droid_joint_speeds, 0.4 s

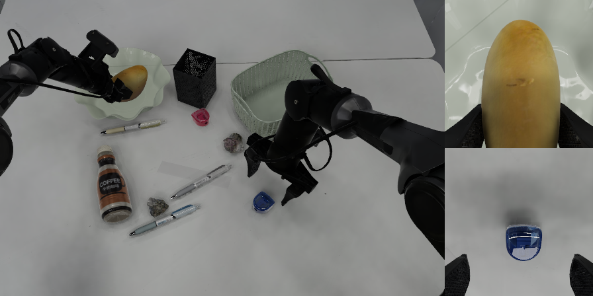R joints 24 119 -81 16 64 61, 315 -103 66, -19 18 -96, -70 -72 0, 75. L joints -1 138 -111 -32 43 61, 568 231 47, 41 -36 -84, -66 -75 0, 51. Camera 22 -14 695, 51 0 -86, 1 -100 0

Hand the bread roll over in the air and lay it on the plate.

[0.00, 0.00, 0.00, 0.00, 0.00, 0.00, 0.24, 0.00, 0.00, 0.01, -0.01, -0.01, 0.00, 0.30]
